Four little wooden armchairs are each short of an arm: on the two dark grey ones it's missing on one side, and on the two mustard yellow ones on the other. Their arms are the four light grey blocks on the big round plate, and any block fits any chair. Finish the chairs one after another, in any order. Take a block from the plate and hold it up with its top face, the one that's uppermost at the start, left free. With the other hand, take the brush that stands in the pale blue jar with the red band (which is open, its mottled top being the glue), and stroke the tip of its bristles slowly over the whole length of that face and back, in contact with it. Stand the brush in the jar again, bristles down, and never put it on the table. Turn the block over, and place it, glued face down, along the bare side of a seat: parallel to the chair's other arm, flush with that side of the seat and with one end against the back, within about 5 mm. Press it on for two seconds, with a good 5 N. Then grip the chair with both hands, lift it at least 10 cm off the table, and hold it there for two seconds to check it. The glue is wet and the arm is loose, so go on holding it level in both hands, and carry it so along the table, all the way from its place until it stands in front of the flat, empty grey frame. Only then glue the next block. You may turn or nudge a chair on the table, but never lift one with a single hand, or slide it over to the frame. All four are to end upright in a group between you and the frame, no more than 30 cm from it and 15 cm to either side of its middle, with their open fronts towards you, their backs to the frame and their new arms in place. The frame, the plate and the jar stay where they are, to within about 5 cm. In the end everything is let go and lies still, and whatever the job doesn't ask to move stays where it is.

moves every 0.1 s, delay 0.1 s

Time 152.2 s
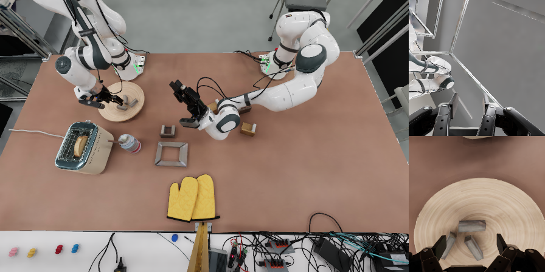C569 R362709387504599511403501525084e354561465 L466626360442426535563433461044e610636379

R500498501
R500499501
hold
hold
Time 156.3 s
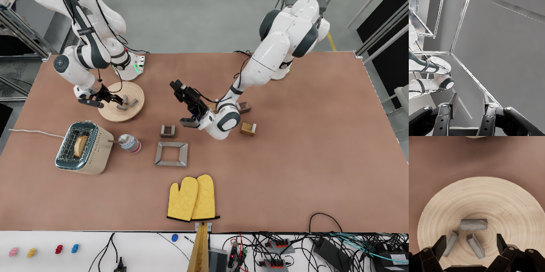C569 R362709387507599511403504526084e354561465 L466626360442426535563432461044e578610400

R500529503
R499529503
R499527503
R498522503500498500500
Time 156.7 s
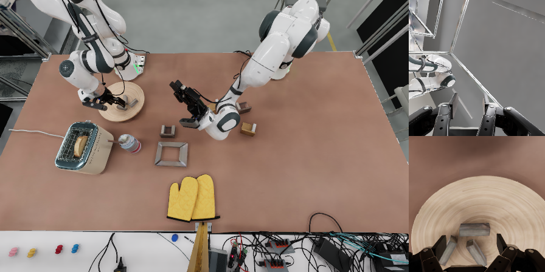C569 R363716387507599511403504526084e355561457 L466627360442426535563433461044e578610400

R498519503
R499516502
R499514501
R499513501
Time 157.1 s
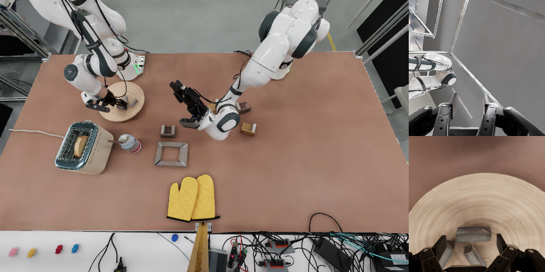C569 R363721388507599512403504525084e357562451 L466627360443426535563433461044e578610400

R498513502
R498513502
R498511501
R498508501
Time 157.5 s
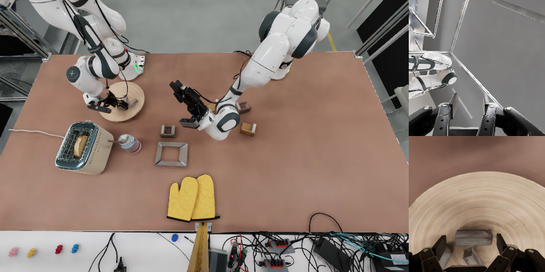C569 R363724388507599512403504525084e358562447 L466627360443426535563433461044e578610400

R498506501
R498504500499499501491
R498503499499499501491
R498502499499499501491
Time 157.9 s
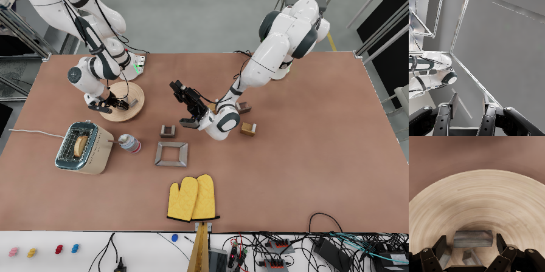C569 R363725388507599512403504525079e359563445 L466626359443426535563433461044e578610400

R498502500
R498502501
R498502501
R499501501
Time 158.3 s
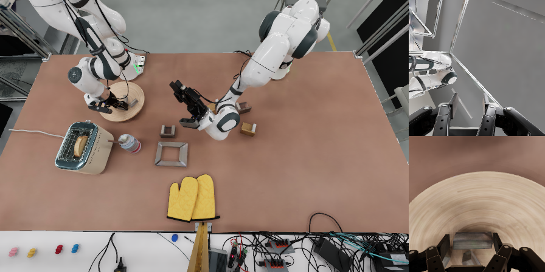C569 R363725388506599511403503524075e359563445 L466626359443426535563433461044e578610400

hold
hold
hold
R499499501500500500460
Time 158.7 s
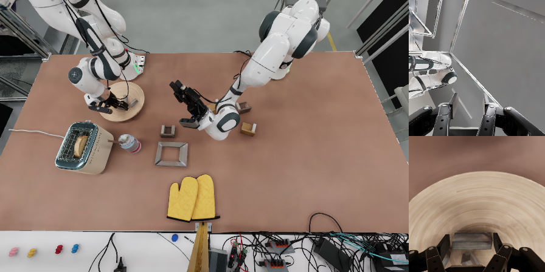C569 R363725388506599511403503524075e360563444 L466626359443426535563433461044e578610400

R499499501500500500460
R500499501500500500460
R500499501500500500460
R500499501500500500460
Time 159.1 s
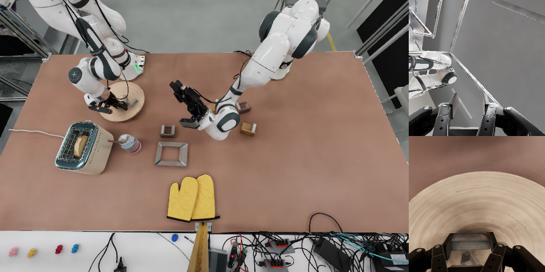C569 R363725388506599511403503524063e359563444 L466626359443426535563433461044e578610400

R500499501500500500460
hold
hold
hold
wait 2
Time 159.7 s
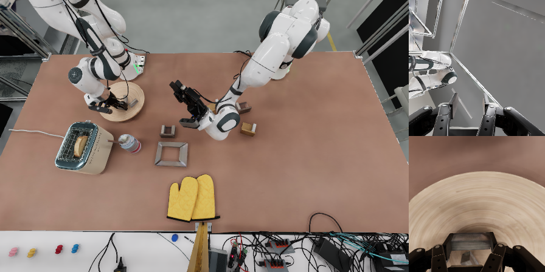C569 R363726388506599512403503524063e359563445 L466626359443426535563433461044e578610400

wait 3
R501487501
R501474501
R504460500499500499490
R508448497497499498490
R510442496496499497490
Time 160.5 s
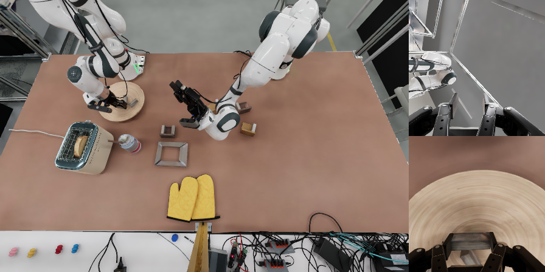C569 R363721389504599513402501522063e357562450 L466626359443426535563433461044e578610400

R517442495495497497490
R523445495494494497490
R526449495493492498490
R520464497495494499490
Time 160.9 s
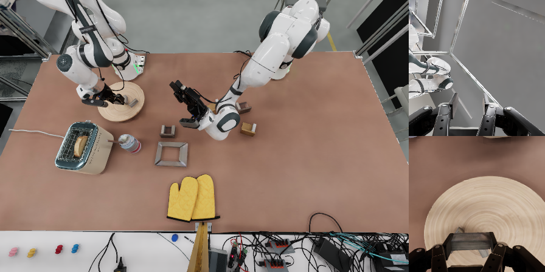C569 R367706387507599509402505517063e352562469 L466627359443426535563433461044e578610400

R523466497495493499490
R528467496494491498490
R534464495493489498490
R528469496495491498490
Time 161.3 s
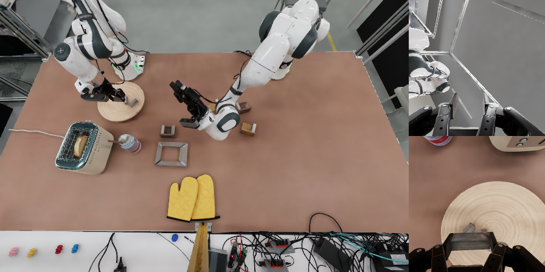C569 R373697385507600504401507509063e350564479 L466627360443426535563433461044e578610400

R530466495495490497490
R531463494494490497490
R536458491493488497490
R530465493495490497490
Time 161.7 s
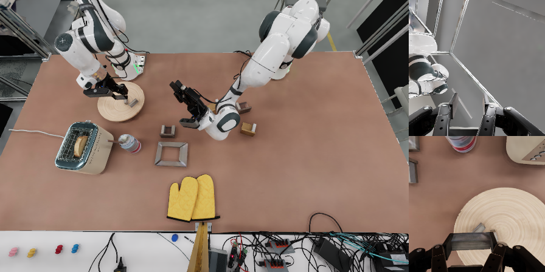C569 R381690384508600499400508499063e346566485 L466627360443426535563433461044e578610400

R531464494495489496490
R533462494495488496490
R538458493495486495490
R533465495496489496490
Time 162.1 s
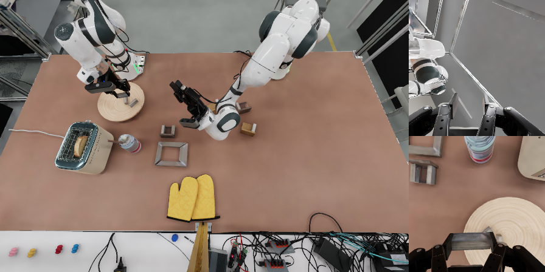C569 R388682381509599494401509488063e343568489 L466627360443426535563433461044e578610400

R535463496496489495490
R537462496496488495490
R542458496496487494490
R536465498497489495490
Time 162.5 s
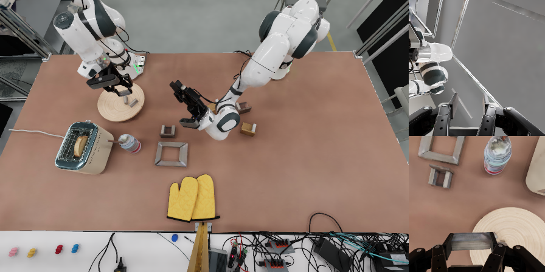C569 R395673379511599489403508477063e341569490 L466627360443426535563433461044e578610400

R537463498497489495490
R538462498497488495490
R542458497496486494490
R536465499498489495490
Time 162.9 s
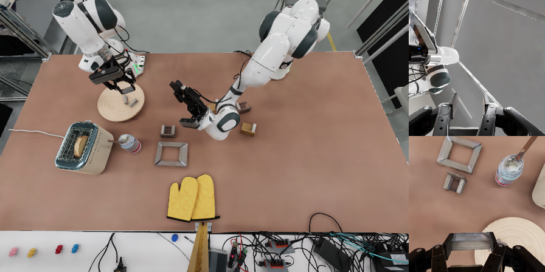C569 R403665377514598485406508467063e339569490 L466626360443426535563433461044e578610400

R537464499498488495490
R538463499497487495490
R543459498496486494490
R537466500498489495490
